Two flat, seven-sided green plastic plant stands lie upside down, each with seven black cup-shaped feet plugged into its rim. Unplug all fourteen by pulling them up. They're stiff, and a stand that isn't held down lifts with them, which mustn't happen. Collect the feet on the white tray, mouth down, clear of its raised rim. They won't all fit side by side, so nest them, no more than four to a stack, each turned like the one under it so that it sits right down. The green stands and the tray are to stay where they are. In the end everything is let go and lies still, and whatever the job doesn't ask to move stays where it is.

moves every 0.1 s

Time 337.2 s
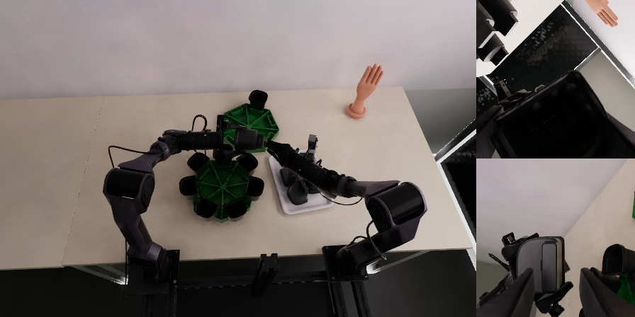C560 R523695374423506564521596516037 L505695379597520516502429571077

R500496500
R500497499
R500498499
hold
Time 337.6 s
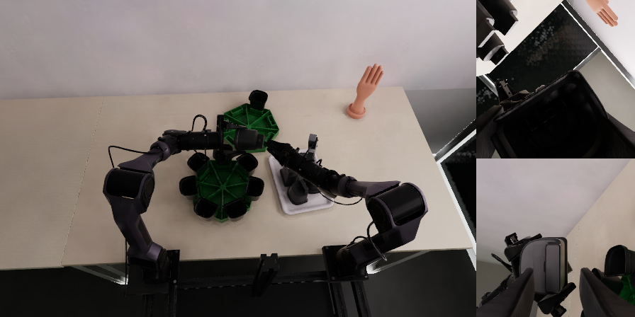C560 R523694374423505564520596517037 L505695379597519516502429571077

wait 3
R498500503500501499500
R495500506499503497500
R491500510499503497500
R489502513499504496500
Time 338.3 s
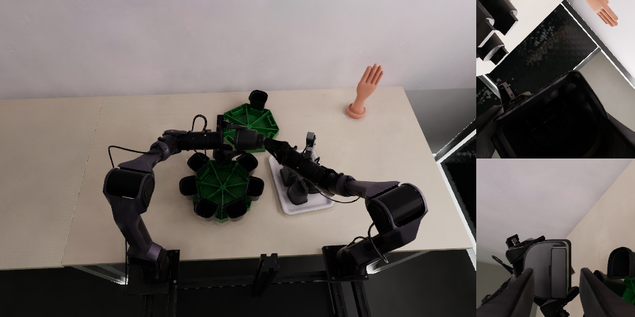C560 R521692375423505564521596517037 L505695379597519516502429571077

R489503514499503497500
R489507514498502497500
R492510511498502497495
R495510509498502498495
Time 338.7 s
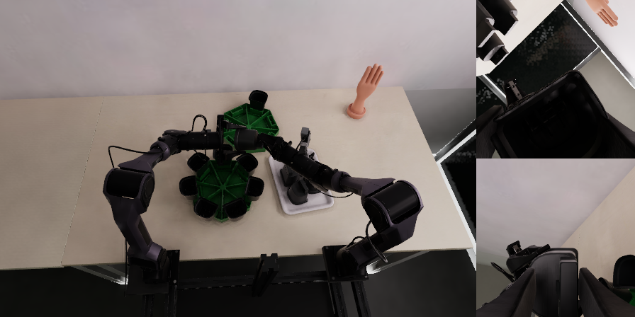C560 R517691378424505565522596518034 L505695379597519516502429571077

R498510506498502498465
R499510504498502498467
R500508503499501498482
R499506502499500498490
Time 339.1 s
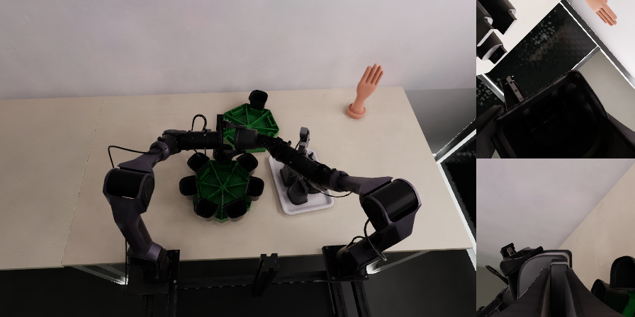C560 R517692379425506566522596516011 L504695379597519516502429571077

R499506502499501498490
R499506502499501499490
R499505502
R500505501
R500504501 L500501500500500500524
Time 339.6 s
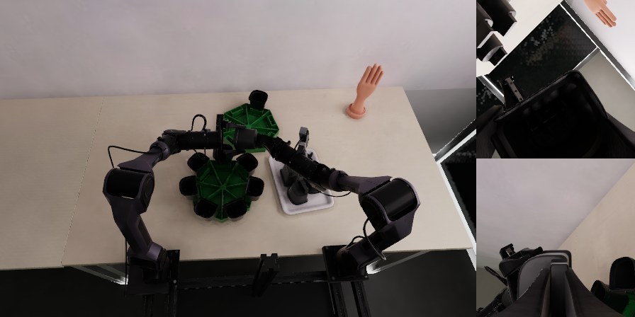C560 R517693380425507566523596516011 L504695380597519517502429571081

R500503500 L500500499500500500524
R500502500 L500500499500500500516
hold
hold
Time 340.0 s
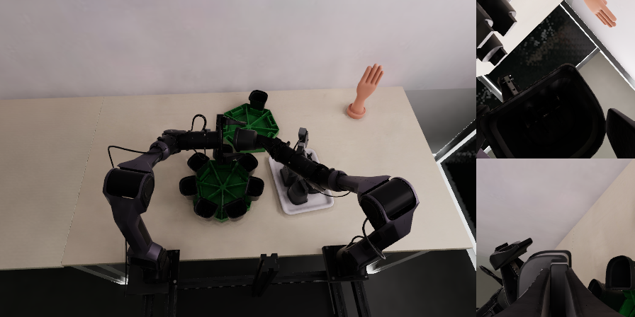C560 R517694380425508566524596515011 L504695380597519517502429571099

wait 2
R509497497 L492502501
R517495495501499500490 L484504503
R524496499503502496490 L474510509504498504500
R526495504505504491490 L467517513508497509500
R519496504504504492490 L475517510508498509500
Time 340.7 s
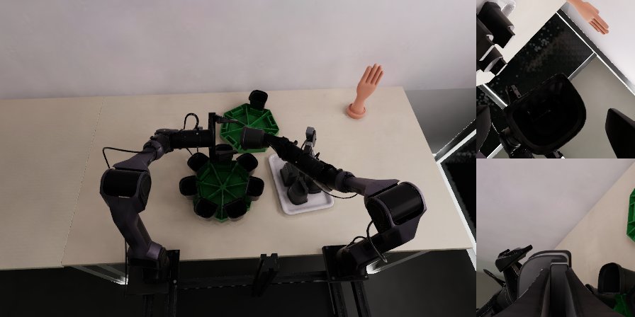C560 R524693381428510569529594516011 L497696383595522521502426567099

R518499508505505487490 L482520512511499511500
R519501512506507483490 L487522516515499513500
R523501516506509479490 L490524519518500515460
R525498518507510478490 L492523522521501516460
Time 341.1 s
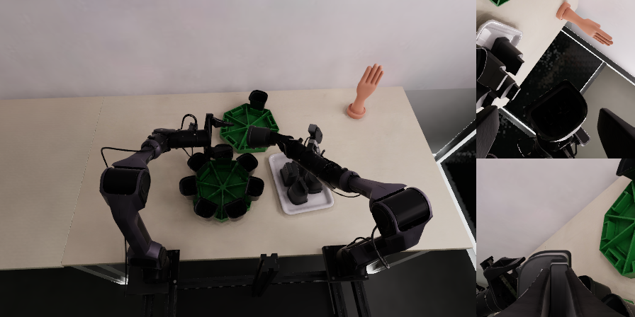C560 R529694384436520574547586518011 L493703388592530526511417555076

R527497518506510479490 L494521522521502516460
R528497517505510479490 L497521522522503516460
R529497515503509478490 L499520521521504516460
R531497513502509478490 L502520519521505516464
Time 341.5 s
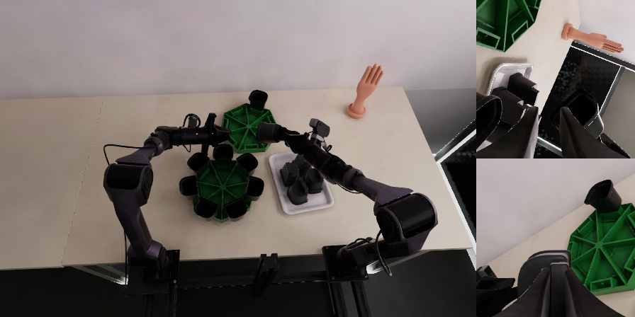C560 R537695389449531580569571516011 L492709395587537532526410535012

R532497510501508477490 L503519519521506516480
R533498508500508477490 L504518519521506516500
R533498505498506477490 L505517519521506517500
R533498502496506478490 L505517518521506517500
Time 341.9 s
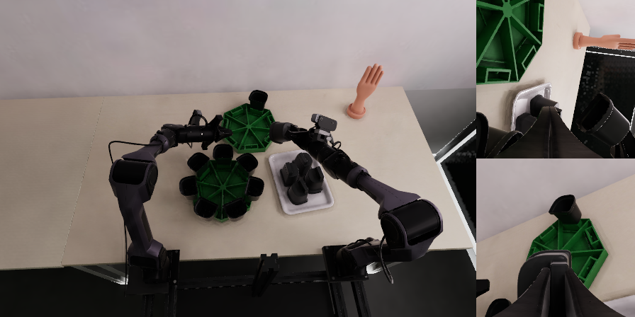C560 R547696391465544583585552509011 L493714400582544536542410514000

R533498498494504478490 L505517518520507517500
R533499495494502477490 L505517518520507517500
R533500491492500478490 L506516518520508517500
R532500488490499479490 L506516517520508517500
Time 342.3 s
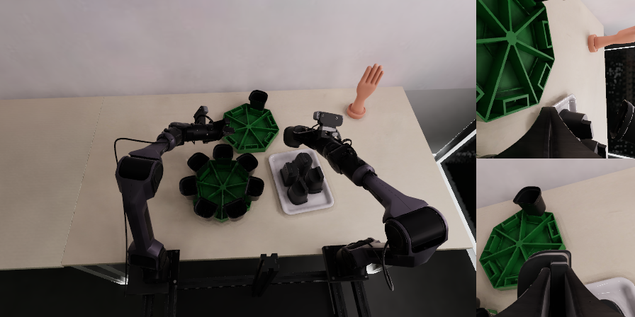C560 R557697389479558578596529504011 L495719406577549540556418492000

R528500483488497482490 L506515517520508517500
R527500480488496482490 L506515517519508518500
R525501476487494484490 L506514517519508518500
R523501474487493485490 L506514517519508518500
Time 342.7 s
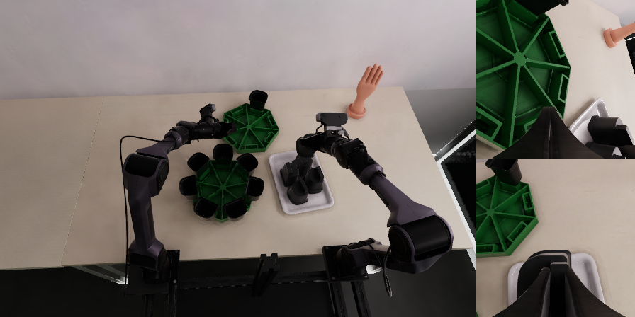C560 R564698382487573567599511507011 L497724411572554544568432472000

R519501472486491487490 L505514517519508518500
R515501473487491490490 L504512516517508517500
R511500479491493493490 L503509512513506513500
R508501482493494495490 L502507510511505512500
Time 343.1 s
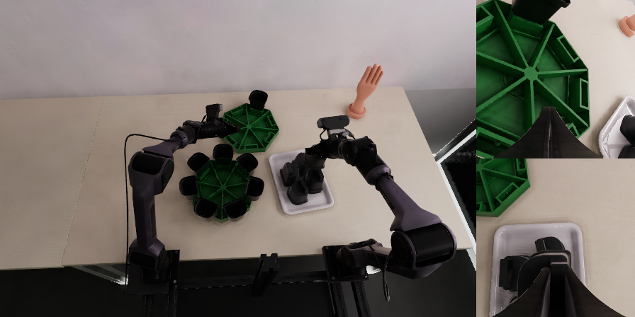C560 R568699374489583555599502517011 L498728415567557548575449457000

R507501485494494496490 L501506509510505511500
R506501486495495497490 L501506509510505510500
R505500488495496498490 L501505508509504509500
R505499491497497499490 L501504507507503507500
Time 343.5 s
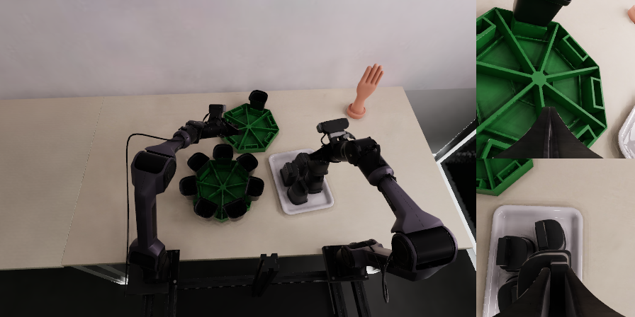C560 R569701370488586549597500523011 L498730417563559550577460450000

R504501493498498499490 L502503507506503506500
R504502495499499499490 L501502508507503506500
R504505495498499499490 L501503508507503507500
R504506494 L501503507507503507500
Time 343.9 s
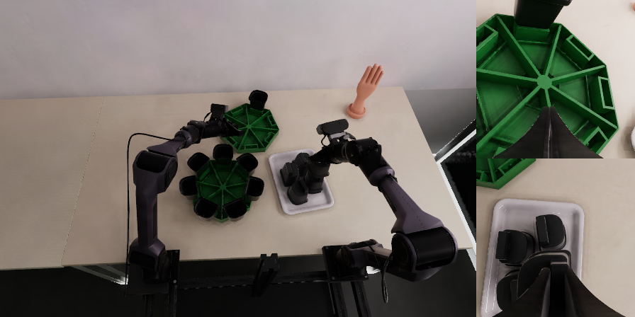C560 R569701369488587547596499526011 L498731419562559552577467445000

R504505495 L501502505504501505500
R503503496 L501500503503501503500
R503501497 L501500503
R503501498 L501500502
